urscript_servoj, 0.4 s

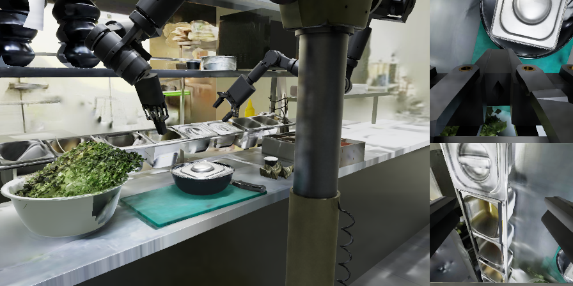R joints -76 99 75 -95 0 67 99, 572 -89 275, 64 28 -71, -75 1 -67, 74. L joints -115 -56 136 -110 -51 81 25, 429 300 259, 10 -36 -93, -96 -26 -1, 0. Camera -590 922 444, 75 -63 -19, -65 -76 0
servoj([-1.3338, 1.7349, 1.3111, -1.6605, 0.0082, 1.1658, 1.7360]) # right
rq_move(12) # right
servoj([-2.0126, -0.9697, 2.3768, -1.9191, -0.8970, 1.4050, 0.4384]) # left
rq_move(255) # left

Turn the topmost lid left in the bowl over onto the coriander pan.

servoj([-1.3294, 1.7300, 1.3034, -1.6869, 0.0083, 1.2043, 1.7388]) # right
rq_move(1) # right
servoj([-2.0132, -0.9737, 2.3787, -1.9118, -0.8998, 1.4064, 0.4381]) # left
